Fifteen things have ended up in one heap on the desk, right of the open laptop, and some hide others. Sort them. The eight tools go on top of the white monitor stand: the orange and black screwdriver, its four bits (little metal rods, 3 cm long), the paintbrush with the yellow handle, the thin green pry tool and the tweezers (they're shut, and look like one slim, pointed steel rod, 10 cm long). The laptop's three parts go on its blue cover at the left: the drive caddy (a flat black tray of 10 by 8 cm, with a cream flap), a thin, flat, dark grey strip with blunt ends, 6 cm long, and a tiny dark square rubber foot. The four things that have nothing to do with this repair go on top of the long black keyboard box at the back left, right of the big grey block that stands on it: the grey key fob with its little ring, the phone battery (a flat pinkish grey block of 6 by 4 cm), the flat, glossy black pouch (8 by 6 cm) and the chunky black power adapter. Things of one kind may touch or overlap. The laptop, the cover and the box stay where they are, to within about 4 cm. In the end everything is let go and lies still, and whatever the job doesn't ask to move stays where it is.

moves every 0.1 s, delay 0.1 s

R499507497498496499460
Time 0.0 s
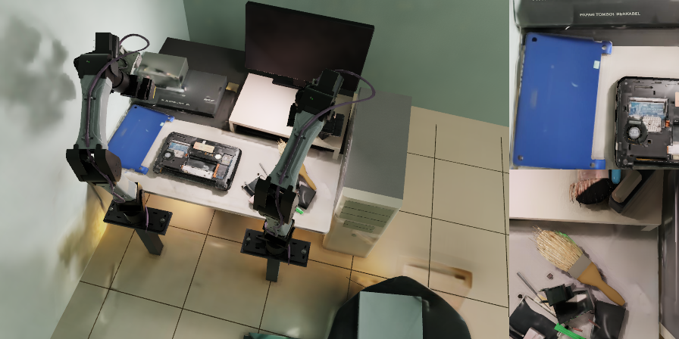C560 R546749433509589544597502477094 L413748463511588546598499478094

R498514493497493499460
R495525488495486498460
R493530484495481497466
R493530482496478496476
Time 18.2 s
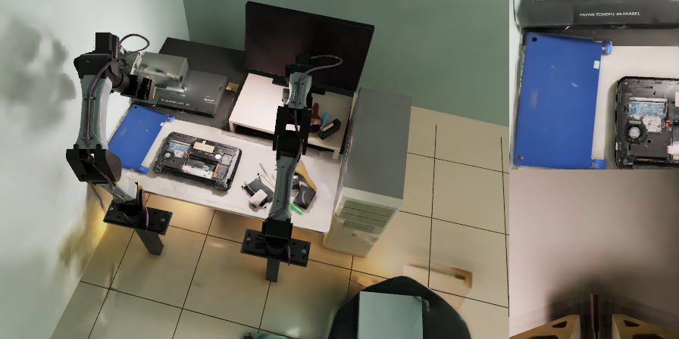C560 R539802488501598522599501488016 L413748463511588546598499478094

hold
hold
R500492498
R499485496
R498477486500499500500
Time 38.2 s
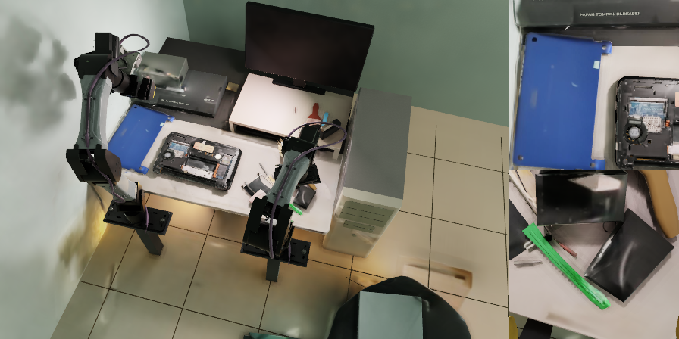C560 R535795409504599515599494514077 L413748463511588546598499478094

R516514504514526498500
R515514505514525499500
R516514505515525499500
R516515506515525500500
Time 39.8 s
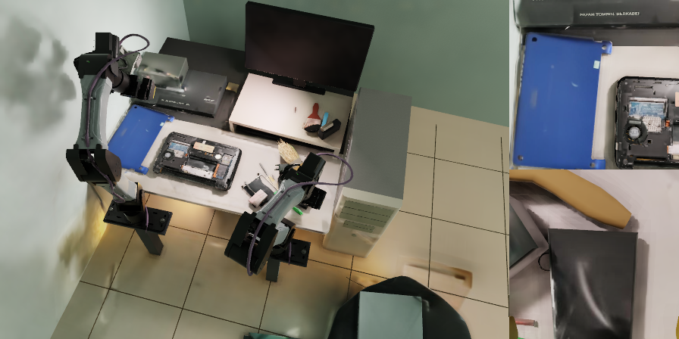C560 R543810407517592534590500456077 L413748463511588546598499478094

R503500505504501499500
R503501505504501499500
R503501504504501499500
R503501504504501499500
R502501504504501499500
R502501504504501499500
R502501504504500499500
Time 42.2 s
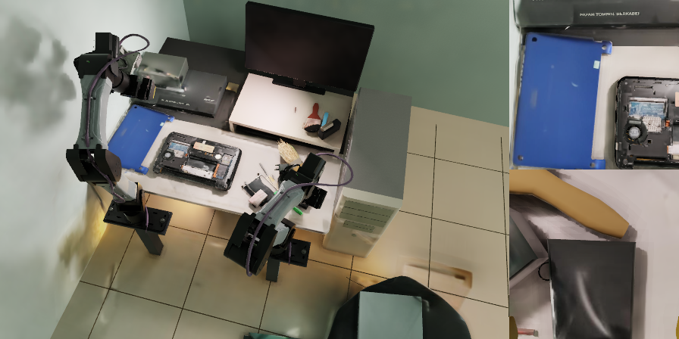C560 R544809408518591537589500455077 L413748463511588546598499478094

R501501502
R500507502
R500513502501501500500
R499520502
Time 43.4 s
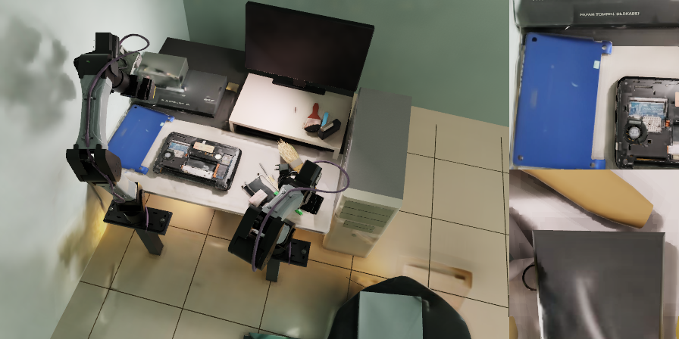C560 R543820409517591537589502454077 L413748463511588546598499478094

R503501502501501498460
R503501501501500498460
R502501501501500499460
R502501501501500499460
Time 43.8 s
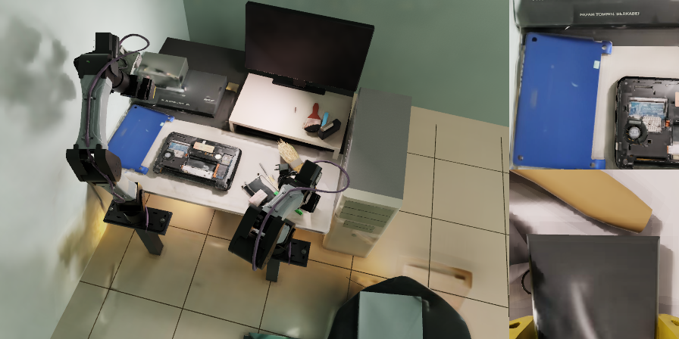C560 R543820409518591537588502453054 L413748463511588546598499478094

R502501501501500499460
R502495501
R502489501
R502478501
R502468503
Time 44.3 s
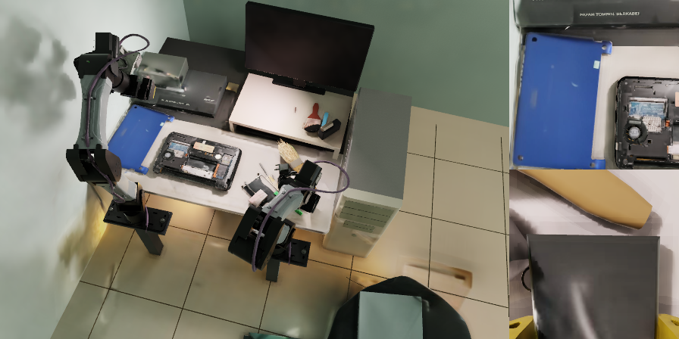C560 R543819408518591537588502453054 L413748463511588546598499478094

R501459506502497498490
R498458506501495500490
R493461506501491501490
R488462508501486503490
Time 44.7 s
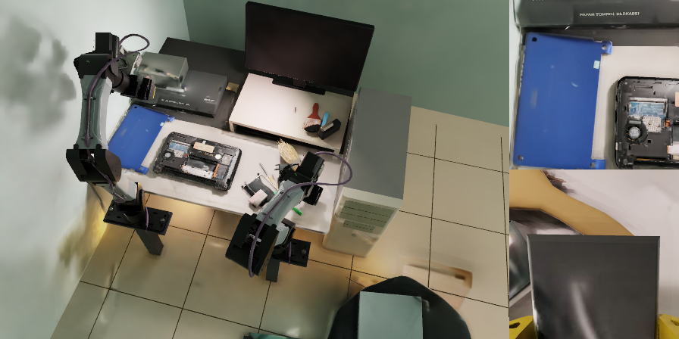C560 R544807411519590540589502454054 L413748463511588546598499478094

R484464511502482503490
R482464514503479503490
R482470514504480503490
R484475512504482503490
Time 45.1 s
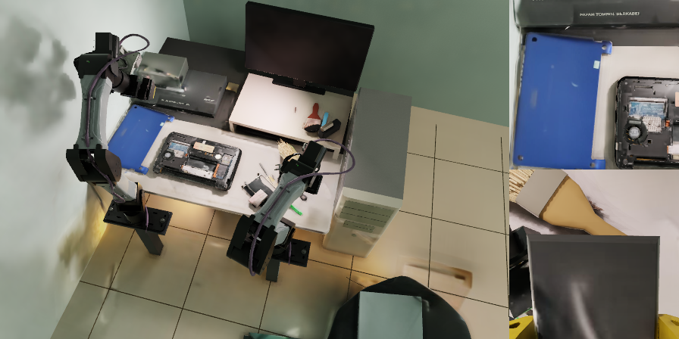C560 R541796414511589544594505468054 L413748463511588546598499478094

R488484507503487502490
R491490505502491501490
R495494504501494501490
R496494504501496500490
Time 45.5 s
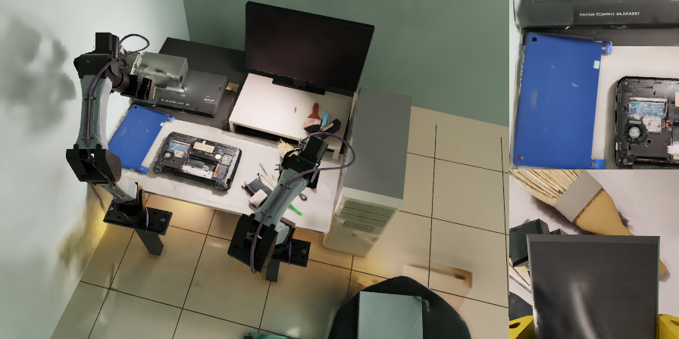C560 R538793416504589546597507477054 L413748463511588546598499478094

R498493504502497500490
R498492505503497499490
R499492505503498499490
R499492505503498499490
R499492505503498499490
R499492505503498499490
R500492505503498499490
R500493504503498499490
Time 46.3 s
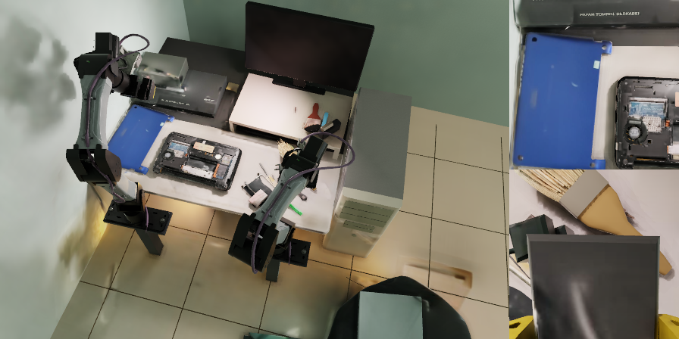C560 R537793416503589546597508479054 L413748463511588546598499478094

R500494503
R500496502
R500496502
R500496502
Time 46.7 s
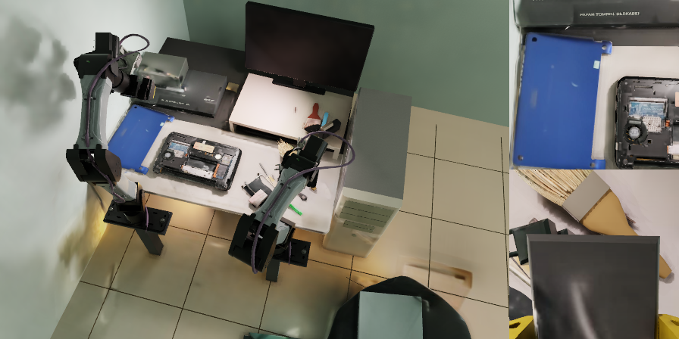C560 R537792416503589546598508480054 L413748463511588546598499478094

R500496502
R500496502
R500496502
R500497502
R500498502
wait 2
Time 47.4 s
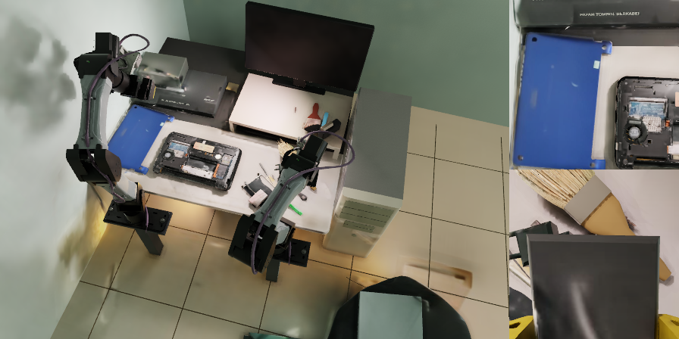C560 R537791417503588547598508480054 L413748463511588546598499478094

R495499507501499500490
R489499513501497500490
R481499523502496500490
R479500529502498500490
R478500534503499500490
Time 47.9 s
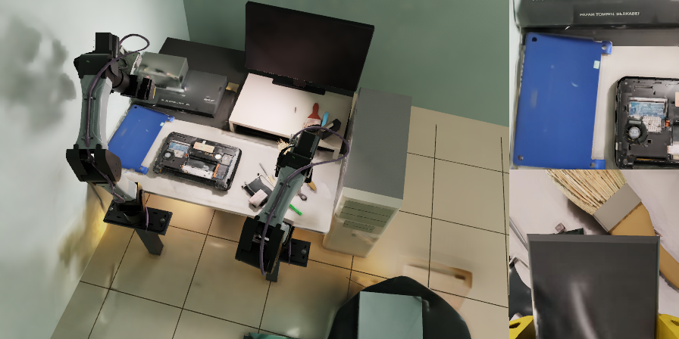C560 R531791420498588548599509489054 L413748463511588546598499478094

R479499536504501499490
R480498538505501499490
R479498539505501499490
R480498540506501499490
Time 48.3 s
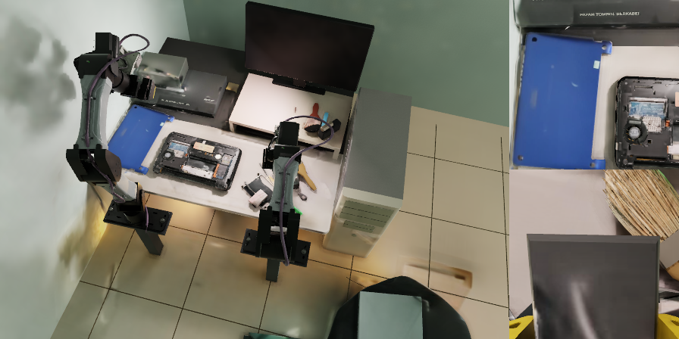C560 R521792430493587548600510498054 L413748463511588546598499478094

R479497540506501499490
R478497541507501499490
R477497541507500499490
R477497541507500499490
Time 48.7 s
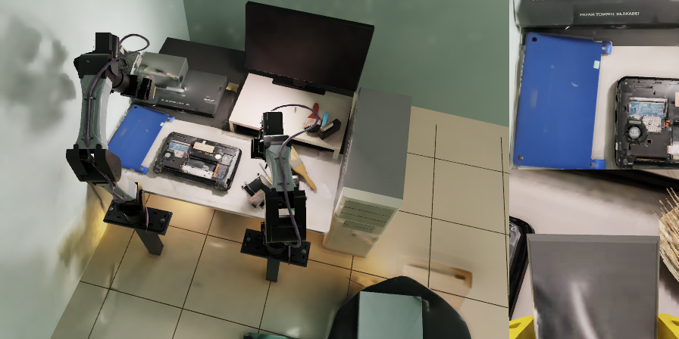C560 R511792440489586550599510504054 L413748463511588546598499478094

R477498541507500499490
R476498542507500499490
R475498541507499499490
R475498541507499499490
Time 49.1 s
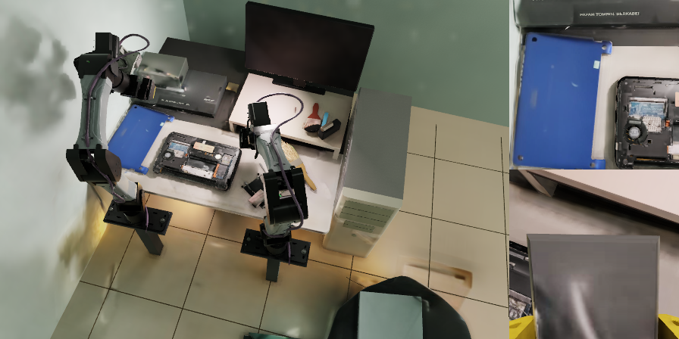C560 R501792451486584552599510511054 L413748463511588546598499478094

R475498541507499499490
R475499541507499499490
R474500541507498499490
R474501541507498499490
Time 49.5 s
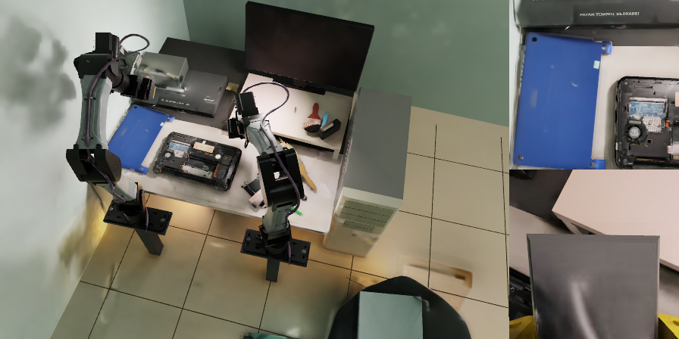C560 R492792460483582554598510516054 L413748463511588546598499478094

R474501541507498499490
R474501541507498499490
R475502541507498499490
R475503541507497499490
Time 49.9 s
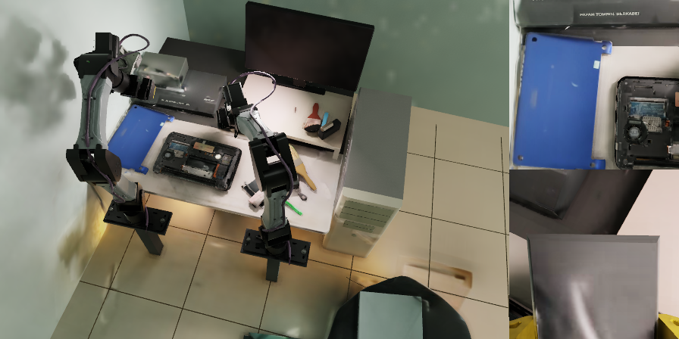C560 R481792473478579557597510523054 L413748463511588546598499478094

R475504541507497498490
R475505541506497498490
R474505540506496498490
R475506540506496498490
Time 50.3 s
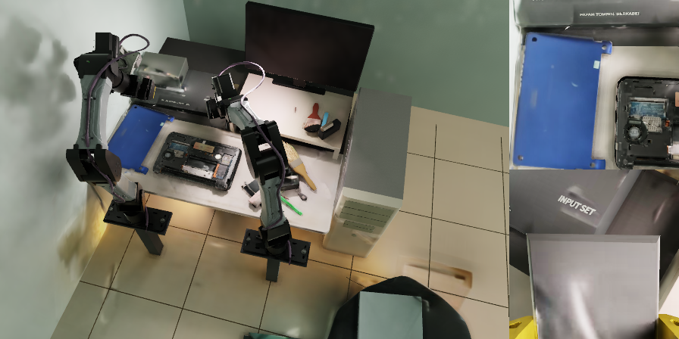C560 R472792484475576560595509529054 L413748463511588546598499478094

R475507539506496498490
R474508539506496498490
R474509539506496498490
R474510539506496498490
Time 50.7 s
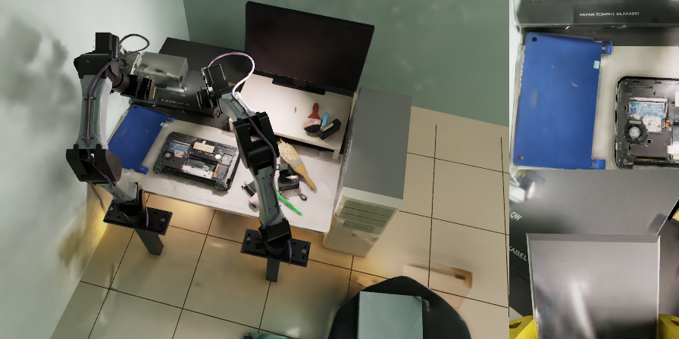C560 R463792496472573563594507534054 L413748463511588546598499478094

R475511539505496497490
R475514538504496497490
R476518536503496497490
R479525531502497497490
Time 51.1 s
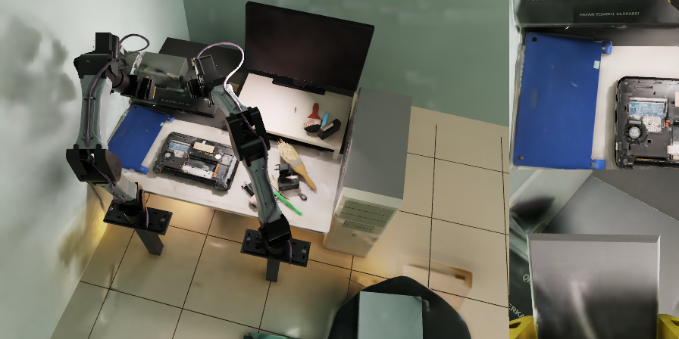C560 R454792510469568566592504540054 L413748463511588546598499478094

R483530525500498497490
R488532520499499497490
R492531516498499497490
R495529512498500497490
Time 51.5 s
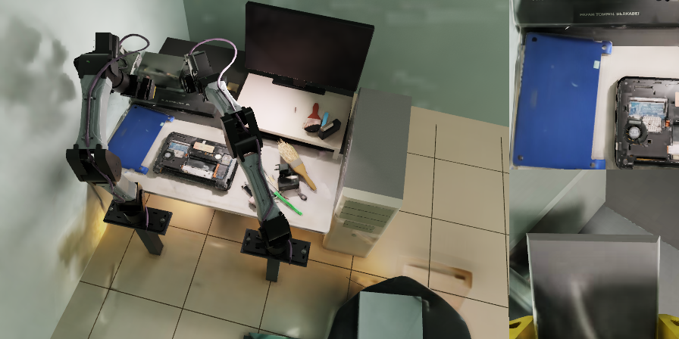C560 R448795517467566568591502542054 L413748463511588546598499478094

R496526510
R498525507
R498524505
R500525503
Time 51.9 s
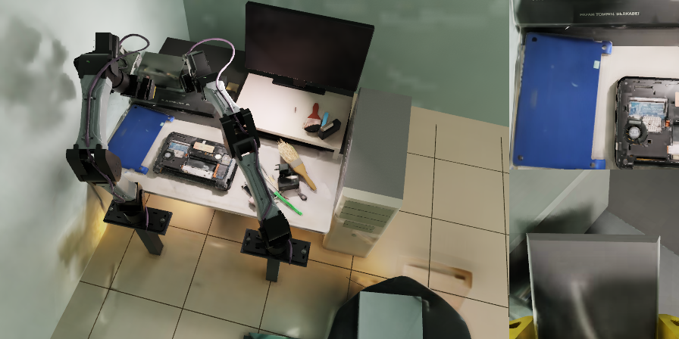C560 R446799521467566567590501543054 L413748463511588546598499478094

R500525503
R500526503
R500526504
R500524504
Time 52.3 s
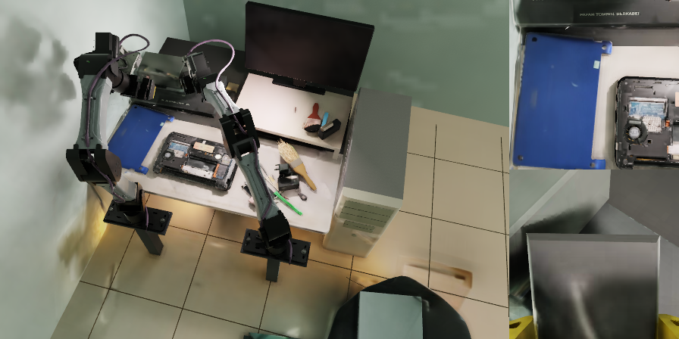C560 R446801521467567566590501543054 L413748463511588546598499478094

R500521504
R500517504
R500515504
R500515504
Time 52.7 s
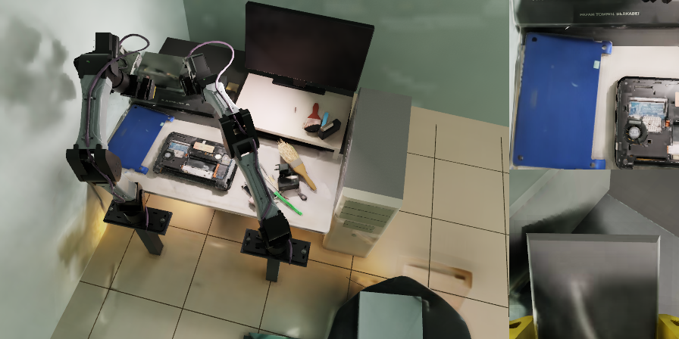C560 R446803521468568566590501543054 L413748463511588546598499478094

R500515504
R500515504
R500514503
R500512502
R500506501
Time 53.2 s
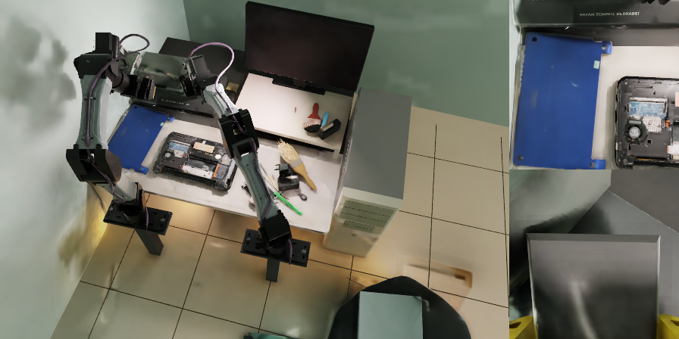C560 R446806522467568566590501543054 L413748463511588546598499478094

hold
R502501501
R502501501
R502501501
R502501501
R502501500
R502501500
R502501500
R502502500
R502502500
R502502500
R502502500
R502502500
R502502500
R502502500
R502502500500500500514
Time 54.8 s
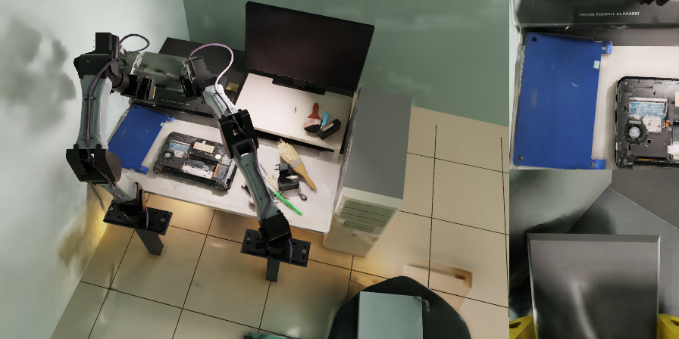C560 R446806522468568566590501543054 L413748463511588546598499478094

R501502500500500500514
R501502499500500500513
R502503498
R502504498
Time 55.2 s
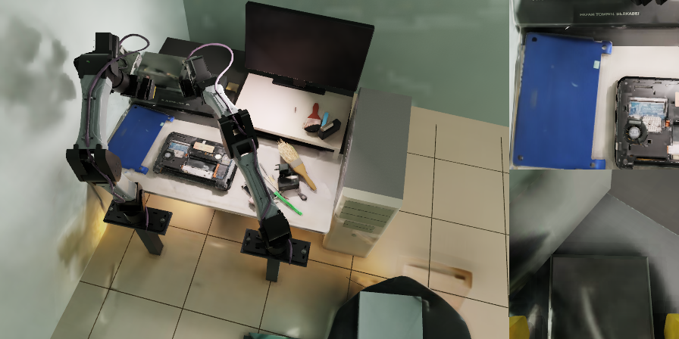C560 R445806523467567567590501543066 L413748463511588546598499478094

R502502498
R503493496
R504485494
R509476485
R515468475498500499500
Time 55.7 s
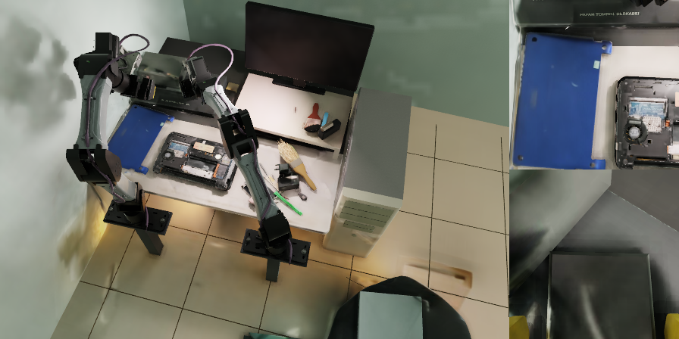C560 R446807522468567567590501543066 L413748463511588546598499478094

R521460466497499498500
R524453464499498498500
R527457464499498497462
R528465462498497497462
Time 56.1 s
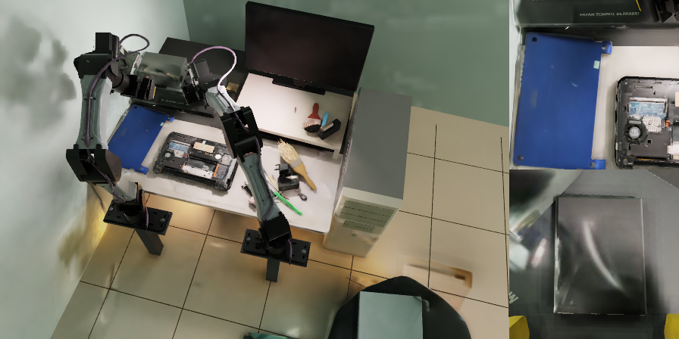C560 R450803512470572562590500544058 L413748463511588546598499478094

R531473464497497496479
R534478463496497496500
R534480462496497496500
R533479459495496496500
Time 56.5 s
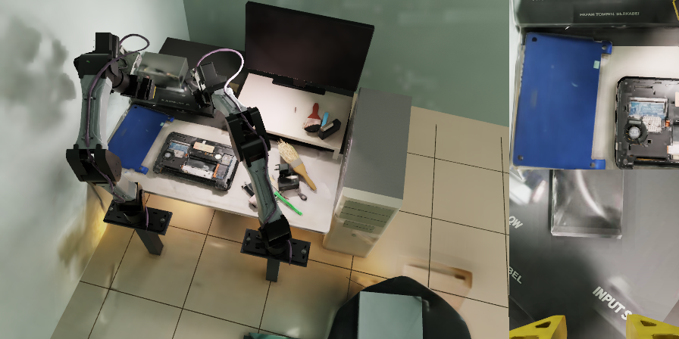C560 R459800501473576559589497546029 L413748463511588546598499478094

R532479458495496496500
R531480458495495496500
R532483457494495496500
R532485456493495496500
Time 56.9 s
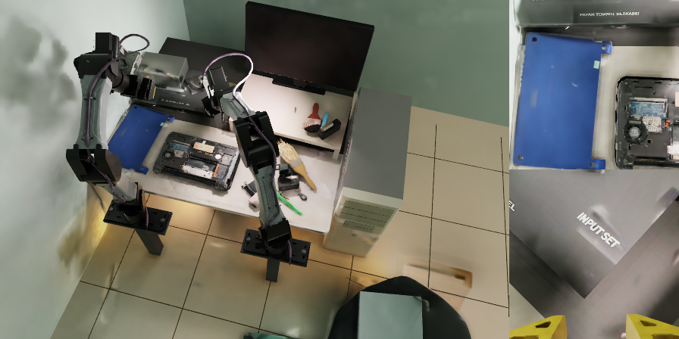C560 R468797490475580554587494549029 L413748463511588546598499478094

R532487454493495496500
R532489453492495496500
R532490452492495496500
R531491452492495496500
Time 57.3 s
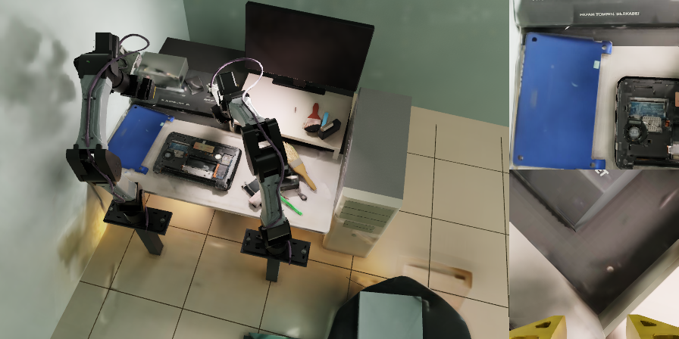C560 R477796479478584549585492552029 L413748463511588546598499478094

R531493451492495496500
R531494451491495497500
R531494451491495497500
R531495450491495497500
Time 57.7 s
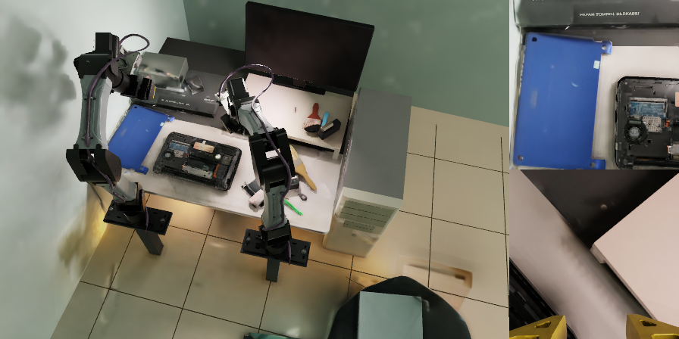C560 R486795467480588543583491556029 L413748463511588546598499478094

R530497448490495497500
R529498448490494497500
R529499448490494497500
R528500447490494497500
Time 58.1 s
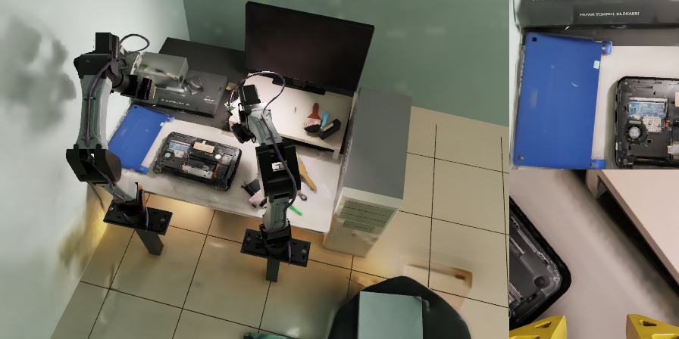C560 R496794456483591537580491559029 L413748463511588546598499478094

R528500446489494497500
R527500446489494497500
R527500445489494497500
R527501444489494497500
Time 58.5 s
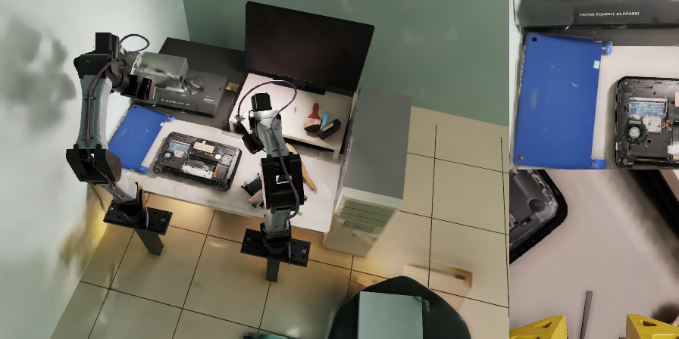C560 R505795445487594531578491562029 L413748463511588546598499478094

R526501443488494498500
R526502443488494498500
R525503443488493499500
R523503442487493499500
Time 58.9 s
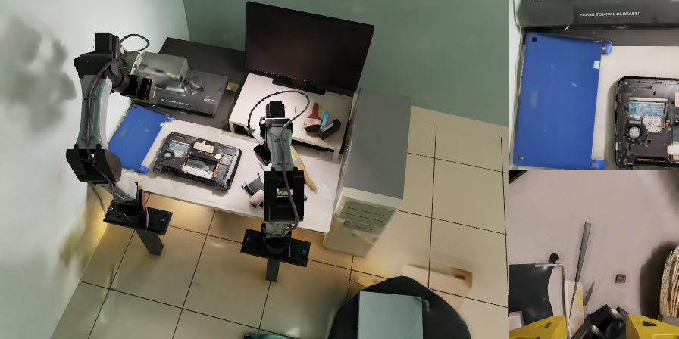C560 R514795435490596525576491565029 L413748463511588546598499478094

R522503442487492499500
R521503442487492499500
R520505442487492499500
R520507442487492499500
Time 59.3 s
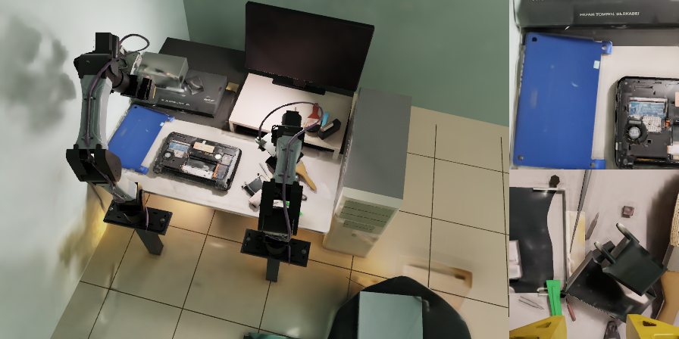C560 R525795421494598517573493568029 L413748463511588546598499478094

R518515445488492500500
R514521449488493500500
R506518460490493501500
R501518471493494501500
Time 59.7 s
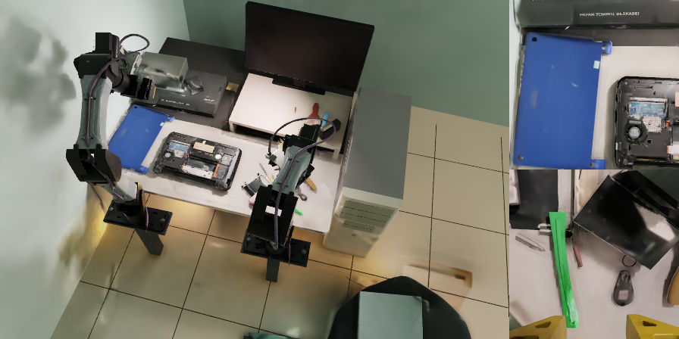C560 R533800410496599509570496571029 L413748463511588546598499478094

R499517478495495501500
R498519480496497502500
R498516482497498502500
R498511485497499502500
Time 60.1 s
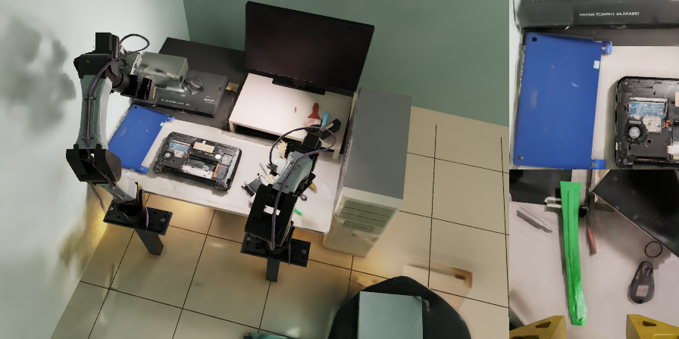C560 R534806406496600506567498574029 L413748463511588546598499478094

R496509487497499502500
R495509488497500502500
R494511486496500503500
R494511486496501503500
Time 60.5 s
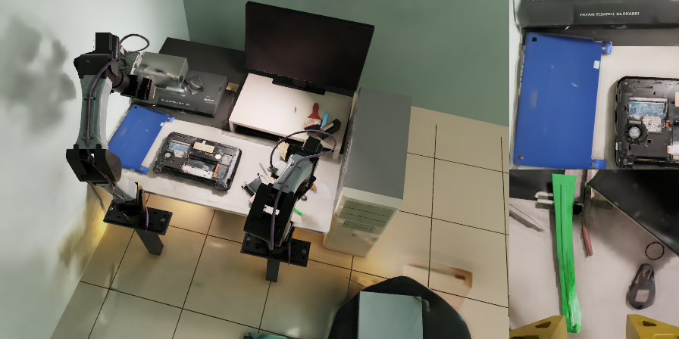C560 R535808406497600507566497575029 L413748463511588546598499478094

R494511486496501503500
R494509486496501503500
R493507486496501503500
R493504486495501503500
